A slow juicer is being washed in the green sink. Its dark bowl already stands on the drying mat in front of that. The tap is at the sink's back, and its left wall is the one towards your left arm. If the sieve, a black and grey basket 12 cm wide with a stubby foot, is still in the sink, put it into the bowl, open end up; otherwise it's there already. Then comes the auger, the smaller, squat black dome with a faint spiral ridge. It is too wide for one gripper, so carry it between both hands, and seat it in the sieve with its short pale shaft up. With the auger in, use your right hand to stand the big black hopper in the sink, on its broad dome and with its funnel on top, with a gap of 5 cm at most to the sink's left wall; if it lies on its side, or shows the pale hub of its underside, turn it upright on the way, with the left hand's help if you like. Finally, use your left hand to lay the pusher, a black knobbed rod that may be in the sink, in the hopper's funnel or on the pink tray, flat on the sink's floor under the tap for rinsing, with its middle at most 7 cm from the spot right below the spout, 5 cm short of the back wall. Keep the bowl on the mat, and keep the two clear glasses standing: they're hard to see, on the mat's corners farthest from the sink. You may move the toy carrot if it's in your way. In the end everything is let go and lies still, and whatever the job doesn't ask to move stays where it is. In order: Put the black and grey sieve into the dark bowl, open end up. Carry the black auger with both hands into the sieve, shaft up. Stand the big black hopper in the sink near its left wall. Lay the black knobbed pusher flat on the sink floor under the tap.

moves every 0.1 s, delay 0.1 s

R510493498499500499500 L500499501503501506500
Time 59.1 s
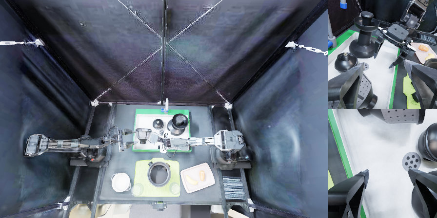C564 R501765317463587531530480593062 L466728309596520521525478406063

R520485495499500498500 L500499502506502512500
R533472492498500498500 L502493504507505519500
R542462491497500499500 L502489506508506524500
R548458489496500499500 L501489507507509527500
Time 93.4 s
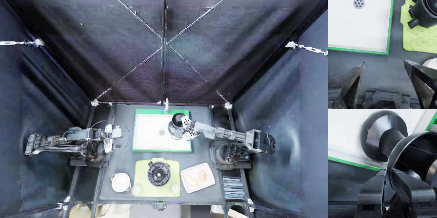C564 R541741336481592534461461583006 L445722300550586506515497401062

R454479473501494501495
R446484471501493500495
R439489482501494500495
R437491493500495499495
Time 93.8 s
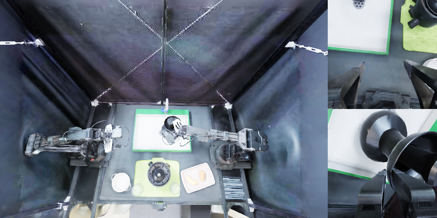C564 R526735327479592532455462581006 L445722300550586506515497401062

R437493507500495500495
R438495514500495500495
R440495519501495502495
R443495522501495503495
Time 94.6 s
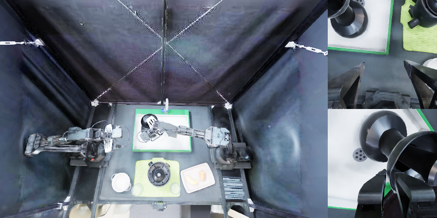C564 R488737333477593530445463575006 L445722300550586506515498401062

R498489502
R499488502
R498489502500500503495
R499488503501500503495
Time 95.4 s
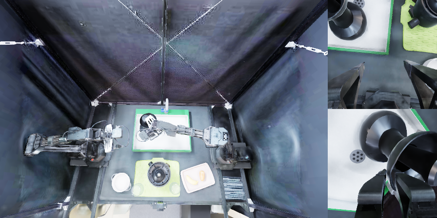C564 R487736334476592530446462575006 L445722300550586506515498401062

R500493500
R500495500
R500497499
hold
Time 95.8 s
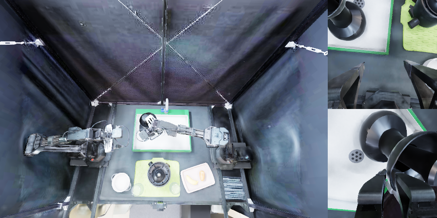C564 R487734334475592530446461574006 L445722300550586506515498401062

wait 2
R499510498504500501495
R497521496508500501495
R498525493508500500495
R498523489506499500495
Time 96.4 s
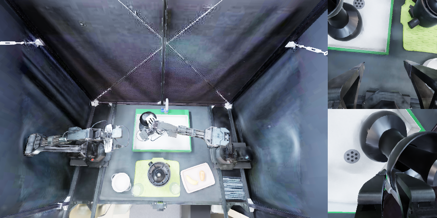C564 R486737336473589536448455573006 L445722300550586506515498401062

R499519490503499500495
R500515492
R501514495
R501514495
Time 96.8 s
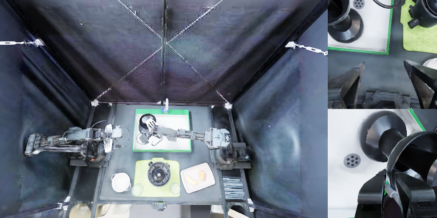C564 R486742334472588539448452571006 L445722300550586506515498401062

R501510495
R501508495
R501507495
R501507495
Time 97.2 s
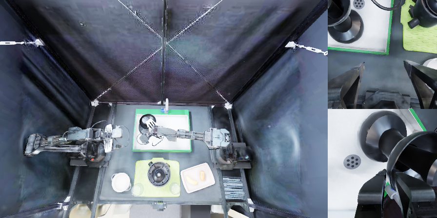C564 R486743334472588540448452571006 L445722300550586506515498401062

R501507495
R501507495
R501507495
R500505496
R500504498
R500503499
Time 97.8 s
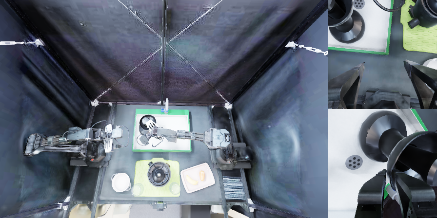C564 R486744333472588539448452571006 L445722300550586506515498401062

R501503500
R501503500
R501503500
R501502501
R501502501
R501502501
R500502500
hold
R500502500
R500502500
R500502499
R501502500
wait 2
R500502499
R501502500
R501502500501500499521
R500501500501500500521
R499500501501499500515
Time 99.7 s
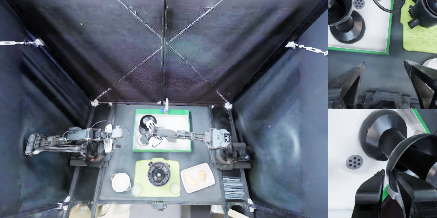C564 R486744333473588540448452571011 L445722300550586506515498401062

hold
hold
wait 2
R503488494 L504502505501498495500
R506476489 L509502511503496490500
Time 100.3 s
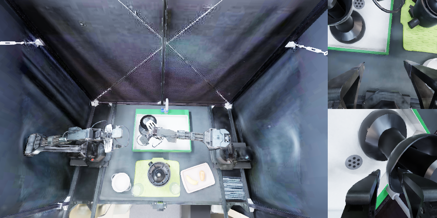C564 R486745333473588540447452570026 L445722300551586506515498401062

R516467483498502501500 L517505521505492482500
R524459480496505504500 L522507529507490477500
R539464479492510506500 L527508536509489474500
R551473479489514506500 L529509540510489474500
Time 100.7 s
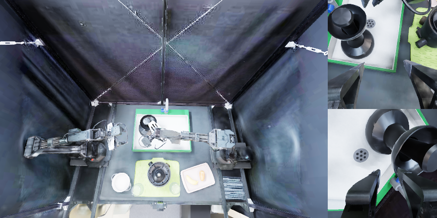C564 R492737328475589538450454573026 L452722308568571517523500403062

R559479478487516507500 L531509542510490476500
R562482478487517507500 L532510542510491478500
R562485479487518508500 L532512542509493480500
R561486479486518509500 L531512540509496482500
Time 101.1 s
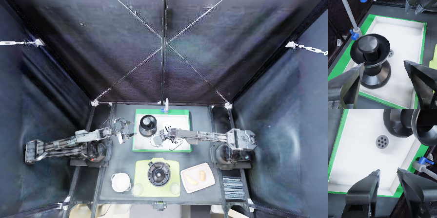C564 R513730320474592530469463587026 L465723324583545534536503407062

R562488480486519510500 L523519535506497484500
R562488482486519511500 L516524531503497486500
R561489482486520513500 L502527517500498492500
R560490481486519514500 L491526505499499497500
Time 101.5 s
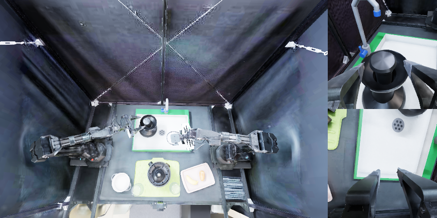C564 R533725314469593521490474596026 L473728336588528539540504408062

R558492482486518516500 L491518498
R555493483486518517500 L494509498
R542496487489514514500 L496505498
R530498490492510511500 L496504499
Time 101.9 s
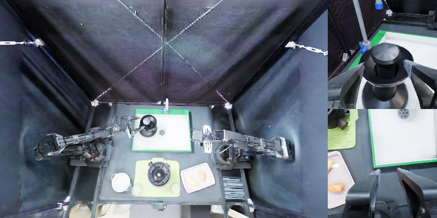C564 R558720306452587514517494598026 L472734337588526539540503408062

R515502495495506505500 L496504499
R505504499497503501500 L496503499
R499505501498502499500 L497501500
R498505502
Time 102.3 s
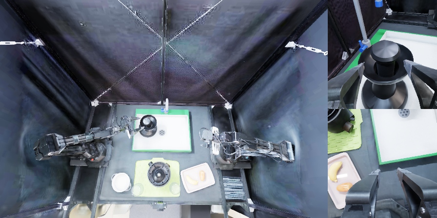C564 R564719304446583512523500597026 L472735337588526539540502408062

R497504501
R497504502
R498504502
R498503501
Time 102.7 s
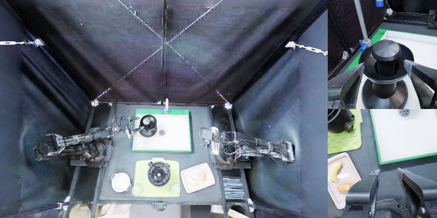C564 R564720304446583512524501597026 L471735337588526539540502409062

hold
hold
hold
hold
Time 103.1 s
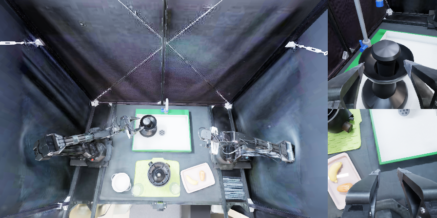C564 R564721304447584512524501597026 L471735337588526539540502409062

hold
L509500501
L517501503500499500500
L522499503
L522497504
L520498506
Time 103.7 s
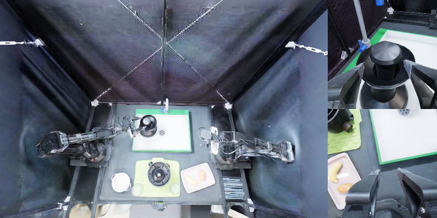C564 R564721304447584512524501597026 L474736338587527540542501409062

L519498507
L518499506
L518499505
L513497502
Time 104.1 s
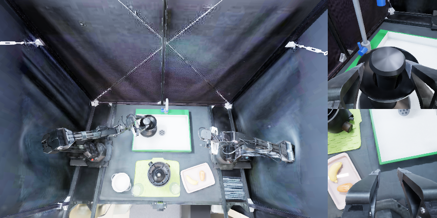C564 R564721304447584512524501597026 L479738340587527541542501409062

L509495500
L506495499
L506495499
L506496498
L505496498
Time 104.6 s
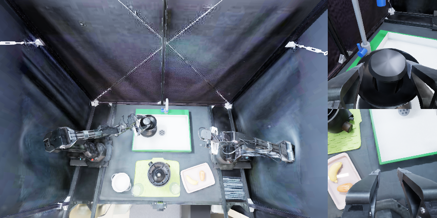C564 R564721304447584512524501597026 L481738341587527541542501409062

L504496499
L503497500
L501499500
hold
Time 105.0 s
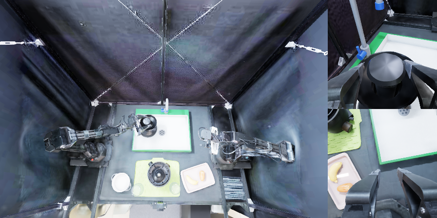C564 R564721304447584512524501597026 L482737341588526540542501409062

hold
hold
L500500500500499500460
L500500500500499500460
L500500499500500500460
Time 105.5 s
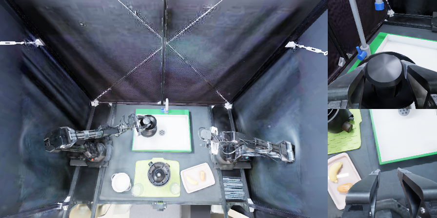C564 R564721304447584512525501597026 L483737341588526541542502409050

L500500500500500500460
L500500500500500499460
hold
hold
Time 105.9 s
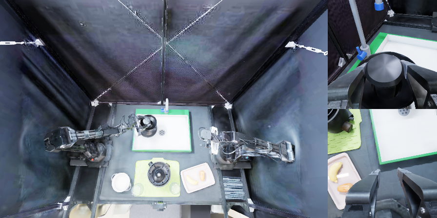C564 R564721304447584512525501597026 L483737341588525541542502409050

hold
hold
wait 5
L499489498
L499476497499501500490
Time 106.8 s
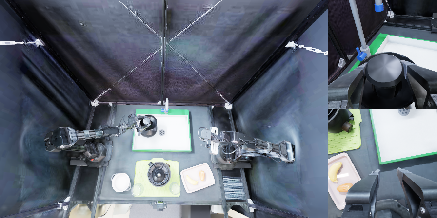C564 R564721304447584512525501597026 L483736341588525541542502409050

L498458496
L500444496
L500440495
L502439495502501499490
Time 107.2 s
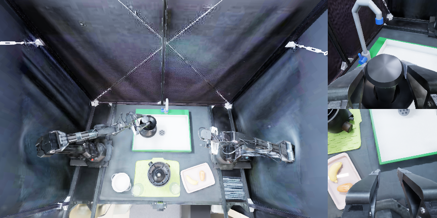C564 R564721304447584512525501597026 L481724339588527540541501409050

L515446491503503505490
L528453488505505511490
L544466481507508517490
L553476480509508521490
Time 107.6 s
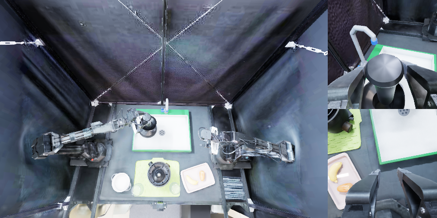C564 R564721304447584512525501597026 L485710336587531537538504408050

L558484480511509522490
L559487480511509522490
L559489481511508521490
L559491481511507520490
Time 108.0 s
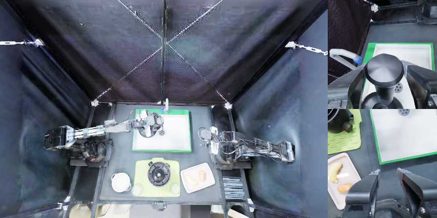C564 R564721304447584512525501597026 L504707328580551532523523405050

L553499482513508522490
L547505485515510523490
L535515490514511524490
L525519495513512524490
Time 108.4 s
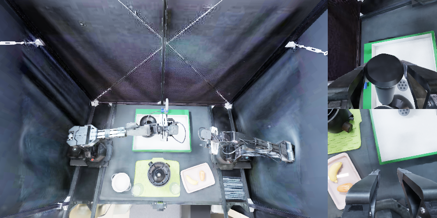C564 R564721304447584512525501597026 L523711322565568533503541409050

L514523500512513524490
L507527503511514524490
L501530504509515523490
L497531506508516523490
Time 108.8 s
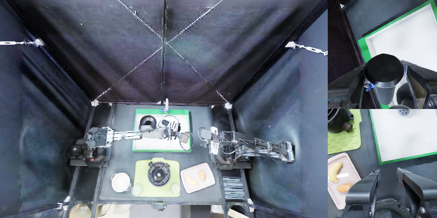C564 R564721304447584512525501597026 L529727322543583535468550420050

L493532507506517522490
L490533510505517522490
L487535513503517522490
L485535515501517522490
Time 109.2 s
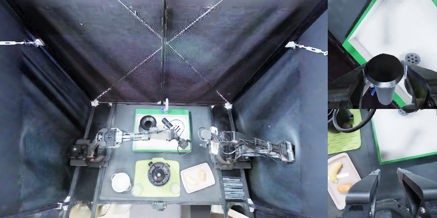C564 R564721304447584512525501597026 L525742322526590534439543434050

L483537516499518522490
L481538517498518522490
L480538516496518521490
L480536515495517519490
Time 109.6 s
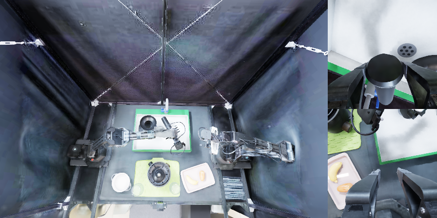C564 R564721304447584512525501597026 L517762328502596529412516455050

L484525513495513514490
L488516511496509510490
L494502507497505504490
L499493505
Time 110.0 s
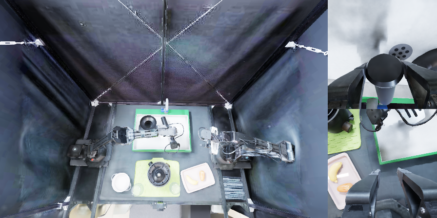C564 R564721304447584512525501597026 L511774331489596525405497469050

L501489503
L501488503
L501489503
L501488503
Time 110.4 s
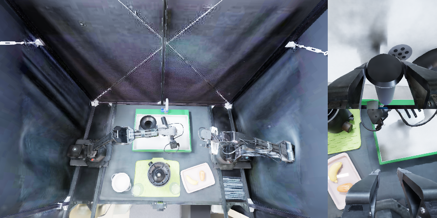C564 R564721304447584512525501597026 L510775331488596524405496470050

L501488503
L501489503
L503489501
L502491501
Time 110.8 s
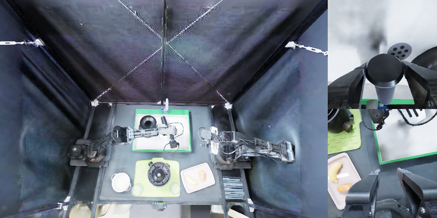C564 R564721304447584512525501597026 L510774332488596524405495470050

L502493499
L501496500
hold
hold
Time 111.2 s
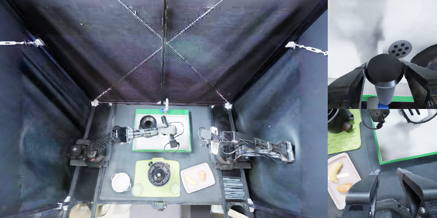C564 R564721304447584512525501597026 L511772332489597524405497470050

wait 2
L501511500503501501490
L501521500506501502490
L500526499506502503490
L498530496505501504490
